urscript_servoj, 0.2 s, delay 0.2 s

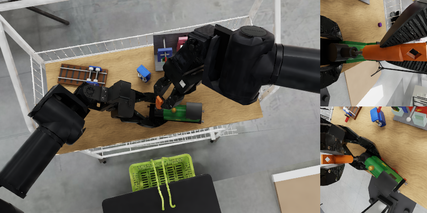R joints -92 -51 93 -115 144 -35 -61, 396 -77 209, -16 41 -90, -93 -35 1, 19. L joints -49 26 -69 -74 25 3 -62, 389 -90 81, -28 -82 -50, -95 32 1, 48. Camera 205 -27 979, 23 -6 -97, -24 -97 0
servoj([-1.6144, -0.8891, 1.6198, -2.0012, 2.5143, -0.6154, -1.0659]) # right
rq_move(204) # right
servoj([-0.8618, 0.4617, -1.2082, -1.2933, 0.4331, 0.0588, -1.0770]) # left
rq_move(125) # left

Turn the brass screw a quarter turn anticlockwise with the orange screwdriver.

servoj([-1.6135, -0.8186, 1.6602, -1.8342, 2.6391, -0.3020, -1.2643]) # right
rq_move(255) # right
rq_move(241) # left
